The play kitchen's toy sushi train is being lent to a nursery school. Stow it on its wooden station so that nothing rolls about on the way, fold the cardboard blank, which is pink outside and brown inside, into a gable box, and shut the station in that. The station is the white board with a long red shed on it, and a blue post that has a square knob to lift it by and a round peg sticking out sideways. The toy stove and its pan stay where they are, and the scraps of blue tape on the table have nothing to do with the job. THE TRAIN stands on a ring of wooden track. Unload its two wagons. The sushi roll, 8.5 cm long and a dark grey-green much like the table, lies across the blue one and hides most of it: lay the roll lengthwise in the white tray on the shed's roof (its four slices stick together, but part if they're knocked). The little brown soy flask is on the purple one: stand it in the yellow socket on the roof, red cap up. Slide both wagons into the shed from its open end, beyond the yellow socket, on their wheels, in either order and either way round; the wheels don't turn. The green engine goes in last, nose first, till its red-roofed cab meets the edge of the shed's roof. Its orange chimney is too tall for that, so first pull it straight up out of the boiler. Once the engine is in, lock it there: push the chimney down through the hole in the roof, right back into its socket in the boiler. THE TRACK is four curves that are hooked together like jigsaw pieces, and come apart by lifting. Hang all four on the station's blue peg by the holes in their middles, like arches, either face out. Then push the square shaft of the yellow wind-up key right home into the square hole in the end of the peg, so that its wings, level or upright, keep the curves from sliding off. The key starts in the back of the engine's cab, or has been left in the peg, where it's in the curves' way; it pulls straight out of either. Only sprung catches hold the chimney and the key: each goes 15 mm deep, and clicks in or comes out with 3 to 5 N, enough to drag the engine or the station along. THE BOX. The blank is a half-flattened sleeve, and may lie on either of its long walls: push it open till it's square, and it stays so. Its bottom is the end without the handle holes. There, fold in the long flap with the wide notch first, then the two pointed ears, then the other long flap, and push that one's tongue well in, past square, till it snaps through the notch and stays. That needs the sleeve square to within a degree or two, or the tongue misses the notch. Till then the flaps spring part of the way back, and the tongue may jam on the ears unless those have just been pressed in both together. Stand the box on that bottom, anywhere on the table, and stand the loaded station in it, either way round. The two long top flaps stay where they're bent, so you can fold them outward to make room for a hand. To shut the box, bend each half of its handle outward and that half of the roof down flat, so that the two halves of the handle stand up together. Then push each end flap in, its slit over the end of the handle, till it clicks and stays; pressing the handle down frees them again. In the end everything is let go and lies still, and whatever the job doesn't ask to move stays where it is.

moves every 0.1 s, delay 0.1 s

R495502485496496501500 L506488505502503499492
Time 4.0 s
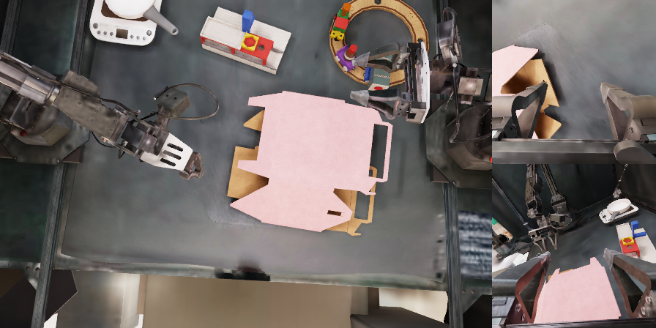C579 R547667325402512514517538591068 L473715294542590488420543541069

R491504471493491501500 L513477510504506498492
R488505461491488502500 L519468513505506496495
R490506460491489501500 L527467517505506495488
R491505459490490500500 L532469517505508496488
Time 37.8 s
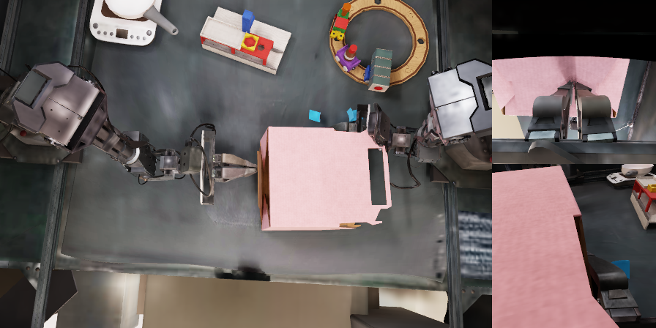C579 R539720313403519512514508599002 L511716295600503498502499600000

L523502505
L523502505
L518499508500497499500
L511498508500497499500
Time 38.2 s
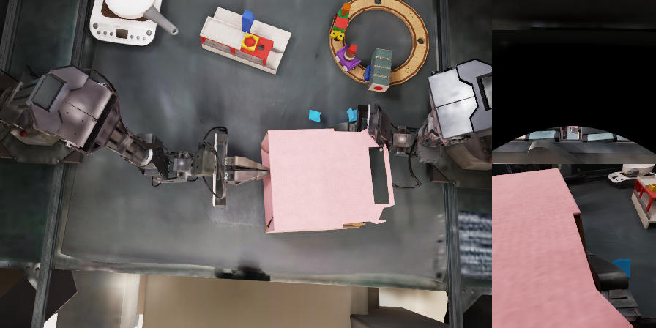C579 R539720312403519511513508599002 L517718294600502497503500600000

L494493505500498502500
L481490502500499505500
L472488499499499508500
L467486496500500508500
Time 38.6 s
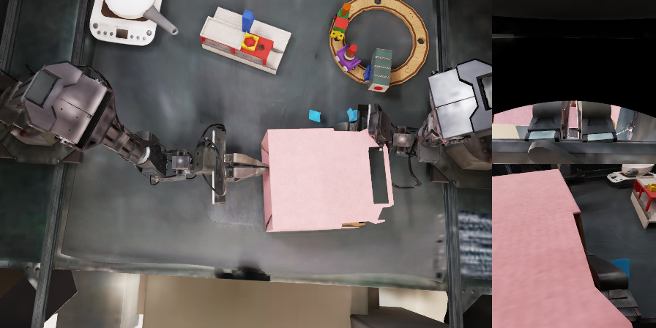C579 R539720313403519512514508599002 L514718296600507500500500600000

L467487495500500507500
L470489495500501506500
L474490495500501505500
L480492497500501503500
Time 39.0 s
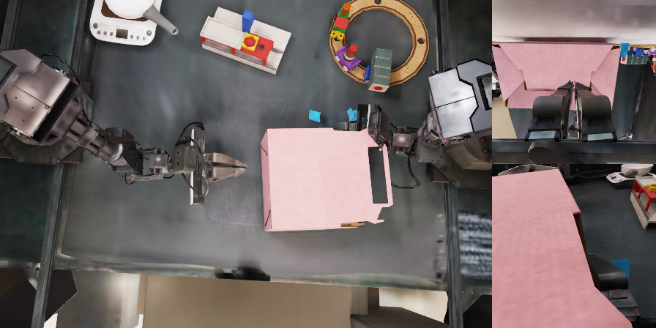C579 R539720313403519512514508599002 L503715295599516500500500600000

L484493498500500502500
L487493499500500502500
L488493500
L489494500500500501500
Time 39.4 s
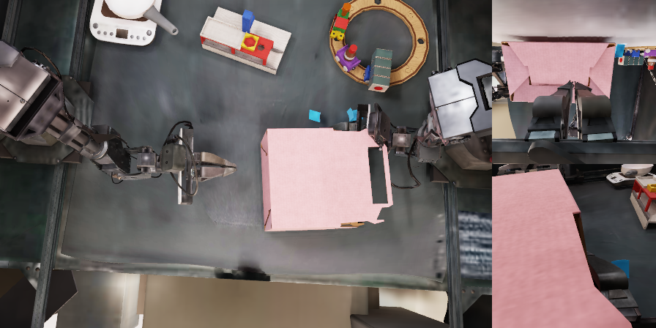C579 R539720313403519512514508599002 L498714295598519500500500600000

L490495500501500501500
L490496499501501502500
L490496499
L492496500
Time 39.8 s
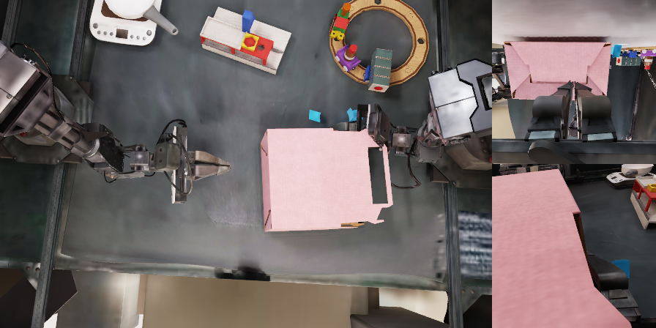C579 R539720313403519512514508599002 L495713296598522500500500600000

L495496499
L497497498
L498497498
L498497499
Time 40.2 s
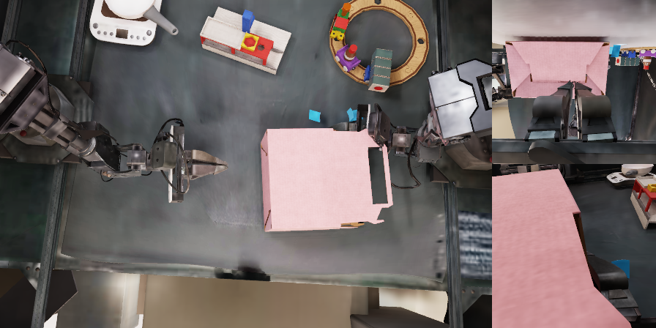C579 R539720313403519512514508599002 L494713296598522500500500600000

L498497499
L499498499
hold
hold
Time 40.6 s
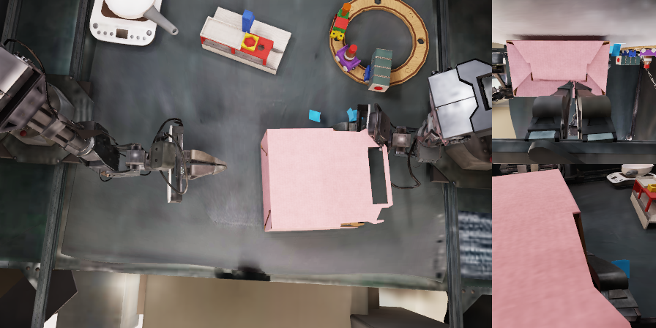C579 R539720313403519512514508599002 L494712296598522500500499600000

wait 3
R501501501501500499499 L487494498500500501500
R501503501501500498499 L473488496500500502500
R501504501 L473487495
R501492500500500498499 L476484495496501502514
R501480500 L477481498493502503505
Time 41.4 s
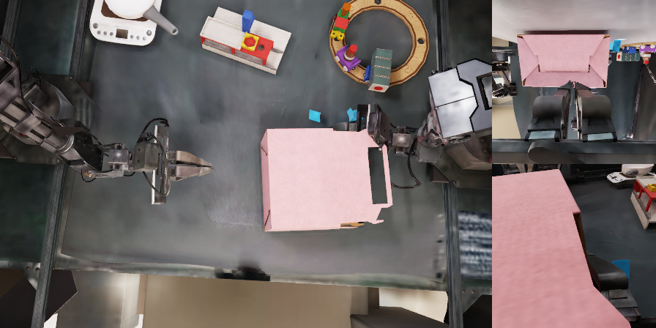C579 R539720313403520512514508599002 L486708294597523499501500600002

R502475494491500497499 L490477500486503504500
R504478489484501496499 L503475500481504504500
R505484486480501494499 L510474501481506506510
R506488484479501494499 L510474500482508508510
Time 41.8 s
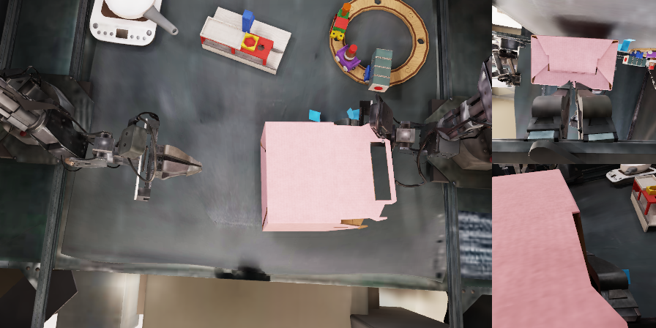C579 R538712311404524511516519597002 L482699293596526489507517598003

R503488485478501494499 L510468494487511510514
R500487485479501495499 L511464491493512511509
R499490488486500497499 L509472493497509508505
R500491488486500497499 L508472492502508510509
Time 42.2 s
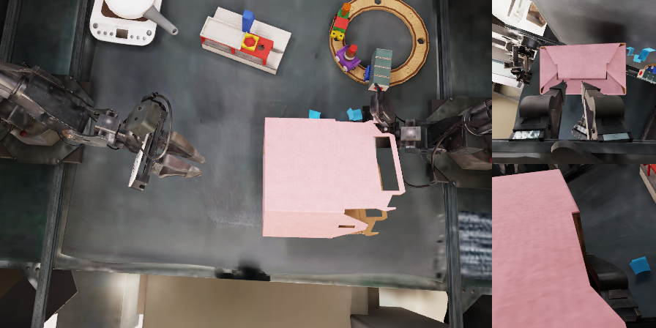C579 R539708308405532507520542588002 L484689290589536472516533593018

R500489486483501496499 L509468488505509513509
R499490488487501497499 L509472489503507511505
R498489486486501496499 L507481489502506509500
R497491489490500497499 L507486492506502507500
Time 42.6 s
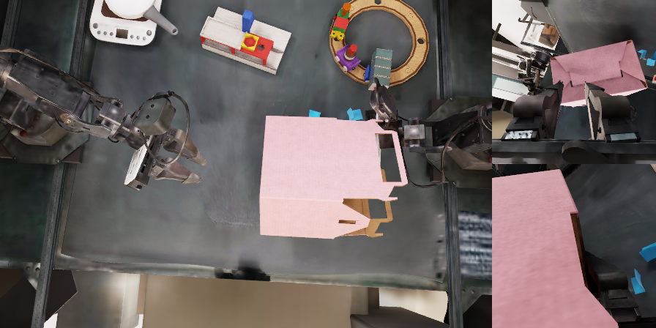C579 R540706306407537503525556579002 L485681286580548464522532592027

R497493491494499499499 L508487498507499504500
R497491490490500498499 L510481495514500506500
R497487488484502496499 L511474491520501509500
R498485487481503493499 L512469489522500511500
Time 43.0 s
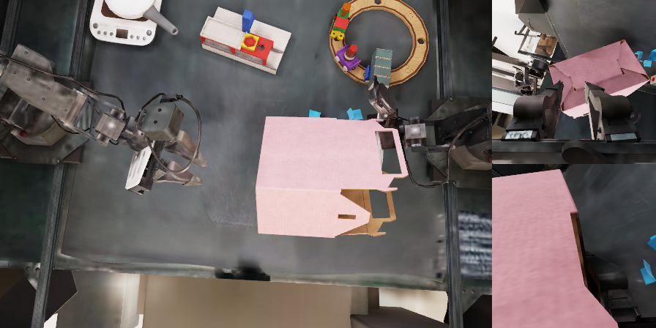C579 R540704304409541500529565570002 L486676284575558469519525595027

R498485486481503492499 L512469492522495509500
R499485486481504491499 L513469495521492507500
R498484486481504490499 L511479497513494504500
R499485485481504489499 L510488498504497501500
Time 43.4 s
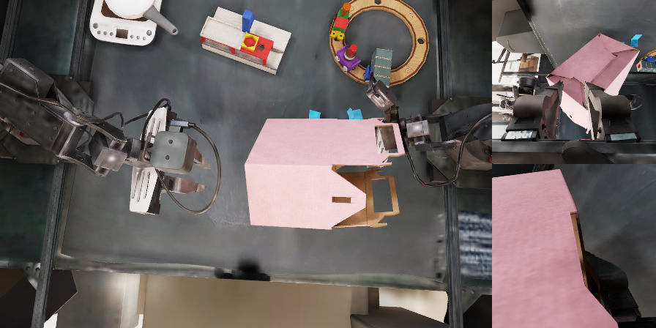C579 R541701300413549493540577550002 L488666281569571489515501599027

R498486484483504488499 L507495500
R498486484484504487499 L504497503
R499487483485504485499 L504497503
R499487482485504485499 L504497503
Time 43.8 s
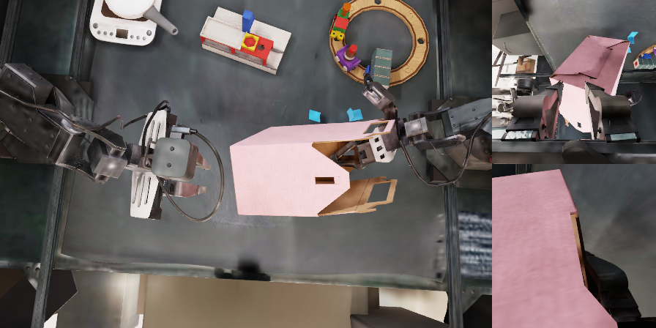C579 R542698295422561486555578529002 L488665281569572491514499599027

R499490483487504483499 L504498503
R500494484489504482499 L504497502
R500495483491503481499 L504498503
R501496481491503480499 L504498502
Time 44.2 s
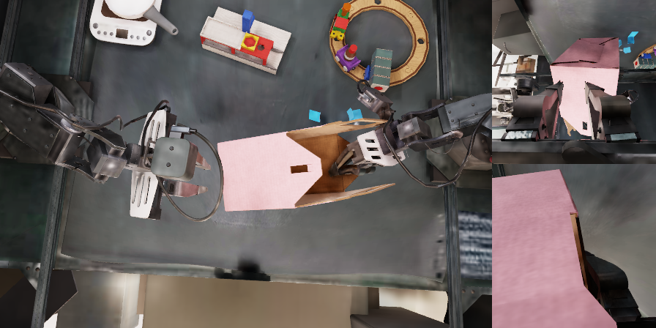C579 R543697289435573479573568512002 L488665281569572491514499599027

R501496481492504480499 L504498502
R500495482493504480499 L503498501
R500495482494504480499 L503498500
R501496482495504479499 L502499499
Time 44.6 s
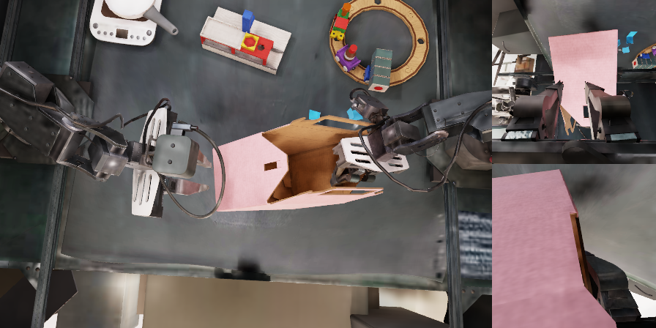C579 R543697285454585474588548499002 L489664282569571491513499599027

R501496481496504479499
R502496481497503479499
R502497482499503479499
R502497483499503480499
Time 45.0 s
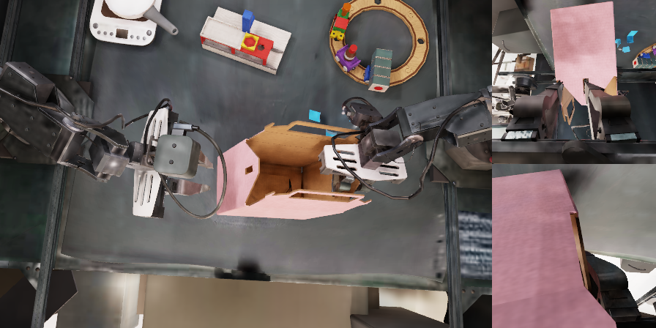C579 R544697280476593472597522489002 L489664281570571491513500599027

R501497486500501486499
R500496488500501489499
R501495487500501489499
R501496487501502487499
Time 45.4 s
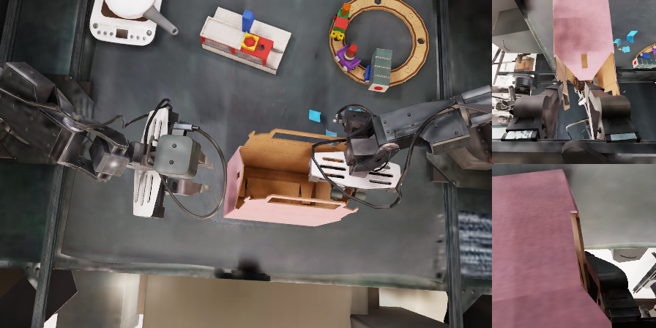C579 R545698277492596471599503485002 L489664281570571491513500599027

R501496490501501491499
R500496489501501489499
R499495489502502486499
R500495491501501489499
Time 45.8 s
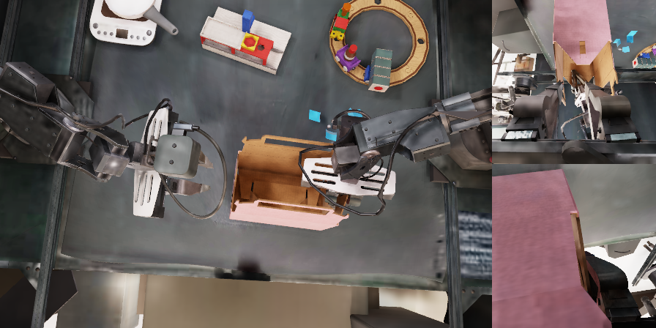C579 R545698275505596472597489481002 L489664282570571491513500599027

R500495494500499495499
R499495494
R499495495
R500495496
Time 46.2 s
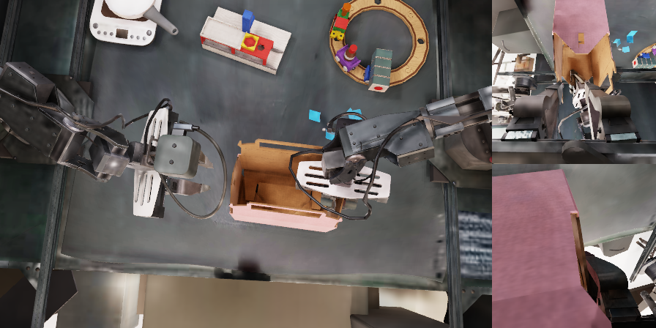C579 R545698274512595473596482480002 L489664282570571491513500599027

R500495496
R500497496
R500497497
hold
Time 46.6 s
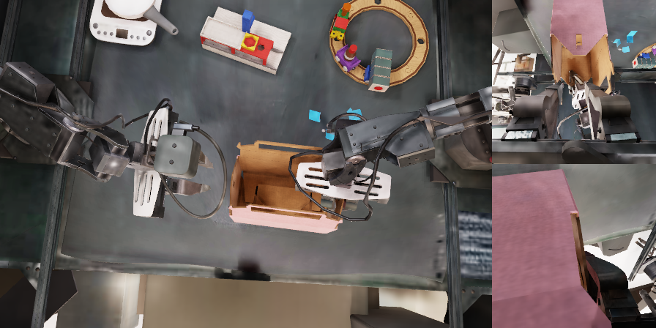C579 R545697273512595472597482481002 L489664282570571491513500599027

hold
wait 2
R500507500501500502499 L514501500
R500514500502500503499 L530503500
R502518501 L535503501
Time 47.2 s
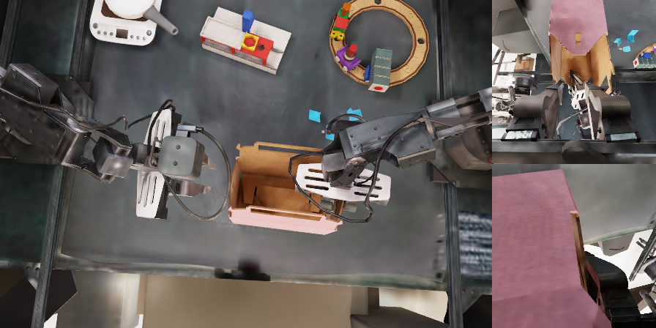C579 R544697272510596473597484481002 L492664281569572491513500599027

R505519502 L538502500
R506519503502501500499 L539501497
R506519502 L541501497500500498500
R507516502 L540506496
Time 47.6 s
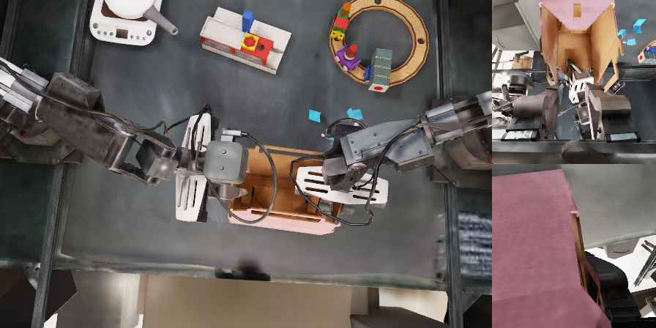C579 R544702272508596474597487480002 L505666280569572492512499599027

R507512503 L540511495499500497500
R507510504501500498499 L532510495
R506507503 L516518494500501499519
R505506503 L503527492500501500519
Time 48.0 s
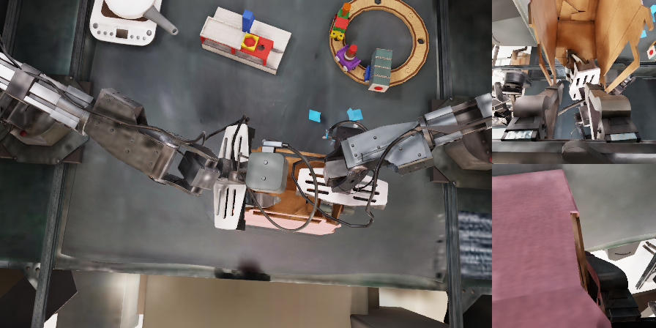C579 R545704272507596474597487479002 L518670278570571492512500599031

R505506503501499498499 L496532492501501501510
R503503502 L494524481501501501506
R500501501501499499499 L492513468501502501505
L492509462
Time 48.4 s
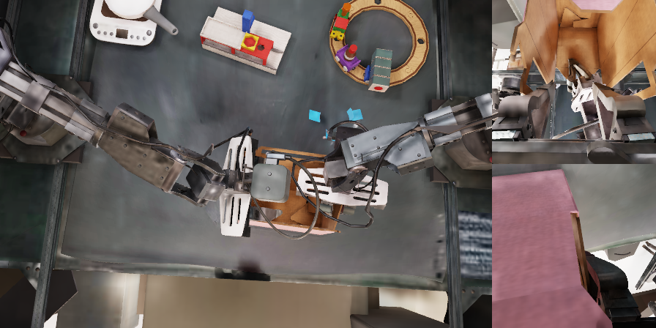C579 R545704272508596474597487479002 L518679275570571493511499599048

L494505462
R500502501 L496508467499501499500
L498512470
R501498501500500500514 L499507495
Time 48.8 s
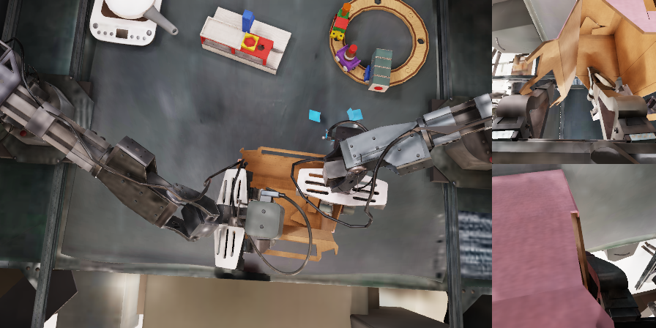C579 R545704272508596475597486480002 L516684263569572493511499599049

R502495501500500500511 L500499518
R501495501500500501507 L500496523
R501485499 L500492530
R501475497500500500500 L498491531
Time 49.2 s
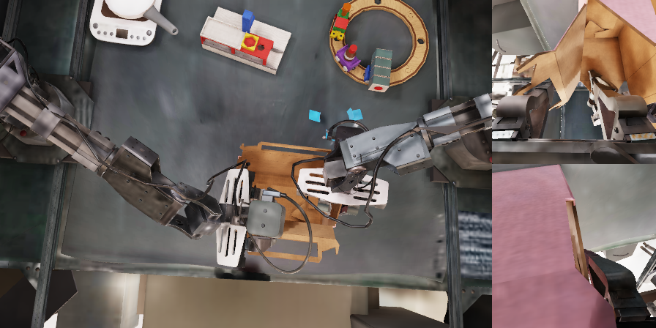C579 R546704272509596475597485480012 L517686266569572492513499599049

R498467495499500501500 L497487533499499500500
R496466494 L498484535
R495475495499501504500 L497481534
R496485496499500504500 L498480532500499499500
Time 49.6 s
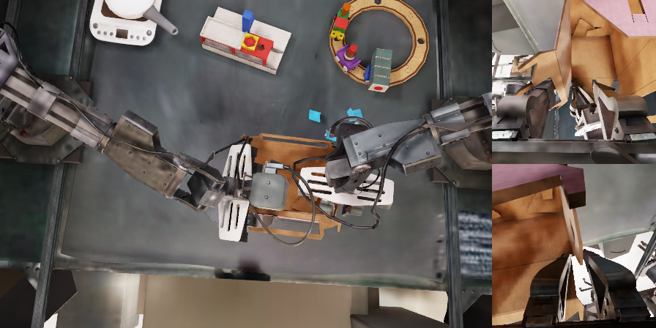C579 R545696272510596475597485480012 L518684275569572492513499599049

R497494498 L496484518
R498499498499500501500 L496489506499500498500
R499499499499501500488 L495493499
R499498499499501500488 L495494498
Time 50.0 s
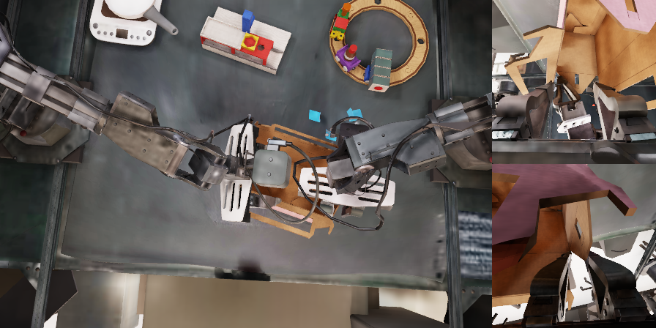C579 R545695271509597475597486480007 L518680282569572493512499599049

R499498499 L495493498
R499498499 L495494498
R499498500 L495494498
R499498500 L496496498
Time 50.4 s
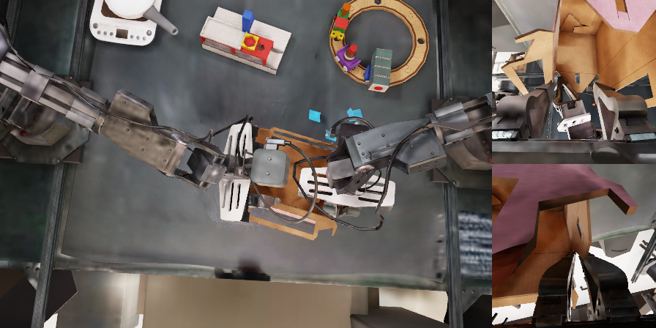C579 R545695271509596475597486480002 L518680282570571492512499599049

L498498499
L500499500
L502500515
L504500528500499500500
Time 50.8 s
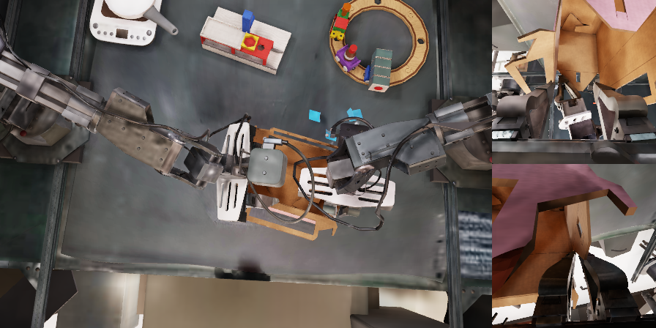C579 R545695271509596475597486480002 L517679281570571491513499599049

L505501531
L505503531499497499500
L504505525
L503505524
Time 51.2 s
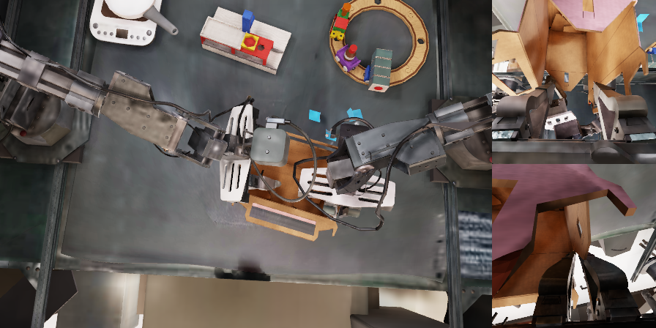C579 R545695271509596475597486480002 L519679289570571491513499599049

L503504520
L502504515
L501506512
L500507511
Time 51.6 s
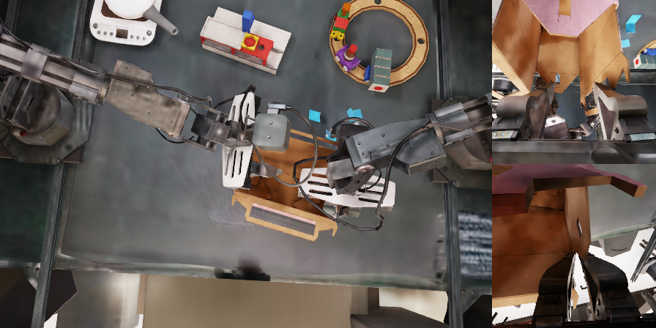C579 R545695271509596475597486480002 L519681294570570491513500599049

L500506512501499501500
L500507512
L500509515
L500509515
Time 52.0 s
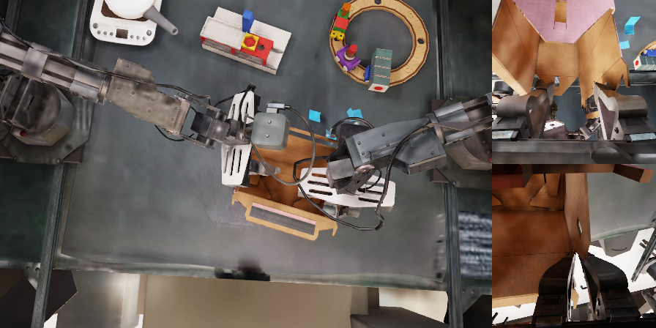C579 R545694271509596474597486480002 L519682295570571490515499599049

L501507513
L502504512
L502504512
L501504512
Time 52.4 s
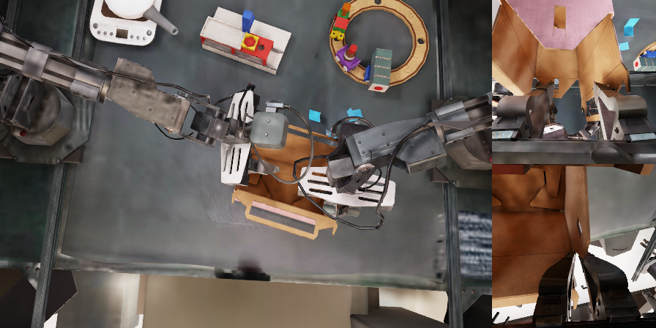C579 R544694271509596474597486479002 L519683296570571490515499599049

L502504512
L501503511
L501504509
R500501498 L501503507
R500501498 L501503507
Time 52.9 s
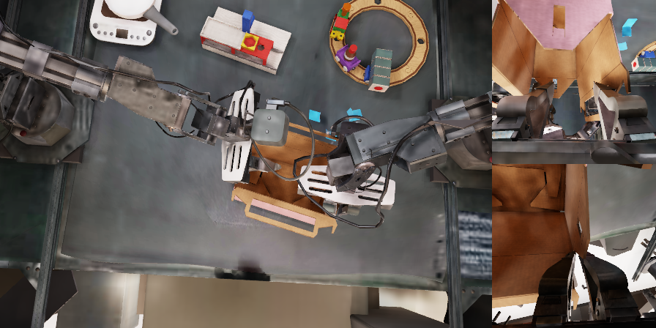C579 R544694271508596474597486479001 L519683297570571491514499599049

R501501498 L501503506
R501502498 L501503505
R501502498 L500503504
R501502498 L500504504
R501501499 L500502503
R501501498 L500502503
R501502498 L500502503
R501502498 L500502503
R501501499 L500502503
R501502498 L500503503
R501501498 L500503503
R501501498 L500502502
R501501498 L500503502
R501501498 L500502502
R501501499 L502498494500503500500
R501501499 L503495485500506500500
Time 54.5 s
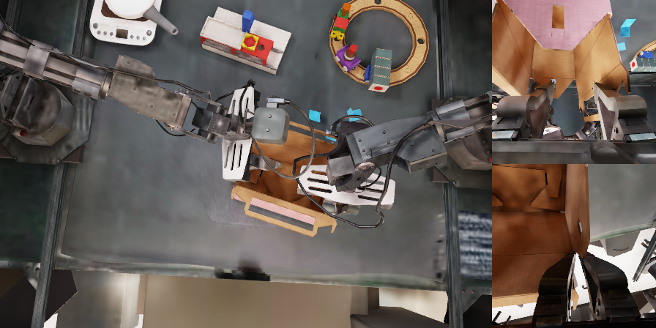C579 R544694271508596475597486479001 L519684297570571491514499599049

R501501500502499500514 L504492482500506500500
R501502501503500500512 L504488479500506500500
R504502505510502503508 L504480479499505499500
R505501510516504506500 L504473478499505498500
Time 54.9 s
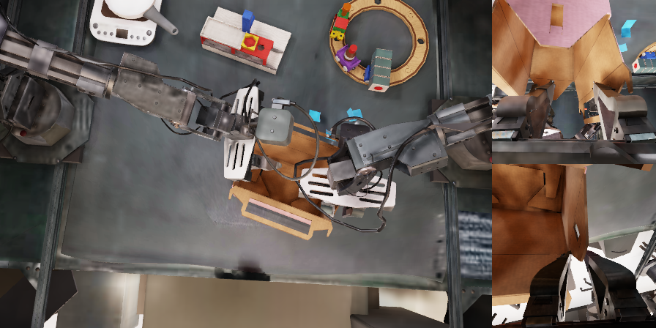C579 R545694271508597478597487480012 L520683297568573490517498599049

R504500515520505507500 L505470480499504496500
R503500520521506508500 L505469482499504496500
R501499517513505505500 L505475481499504496500
R501498511505502502500 L503480479499505495500
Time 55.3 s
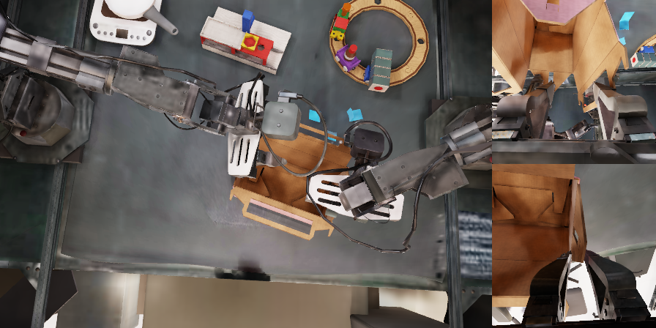C579 R546695273501600498597498475013 L521678298568573490516499599049

R499498508 L500488478499505497500
R496499506501503501500 L497492478499505498500
R497499507501503500488 L497493479500505498500
R497499507501503500488 L498492478500505498500
